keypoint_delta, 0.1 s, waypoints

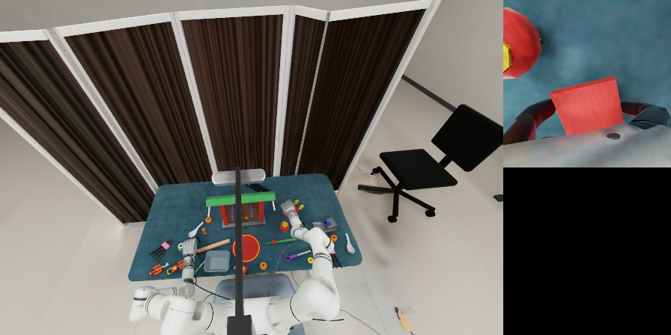R 208 1203 697, 15 99 5, -35 0 94, 69, tips 0 89 126, -9 146 139, -14 82 80, -29 82 69, -48 84 66. L -360 1205 469, 43 85 30, -32 -16 93, 70, tips -2 82 126, 12 142 140, 14 82 76, 29 81 63, 47 85 58. Camera 1255, -3 73 69, 100 4 0

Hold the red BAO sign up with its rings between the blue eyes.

R516477460493500571515493484t500500500i500500500 L501499500494499514502504485t500496502i499504500
